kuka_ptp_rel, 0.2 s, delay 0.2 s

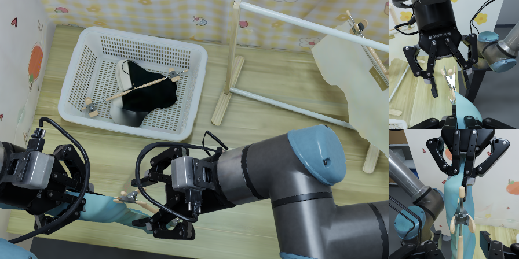R joints 105 -113 114 -91 -38 96, 223 139 497, -20 76 -61, 98 20 -7, 58. L joints 79 -129 111 -78 -129 -102, 214 200 531, -4 -64 -77, -100 5 2, 6. Camera 124 40 1255, 29 4 -96, 12 -99 0

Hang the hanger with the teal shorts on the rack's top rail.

R: PTP_REL {A1 -0.03, A2 -0.03, A3 0.00, A4 0.07, A5 0.00, A6 -0.05}
R: GRIP(58.2)
L: GRIP(0.0)
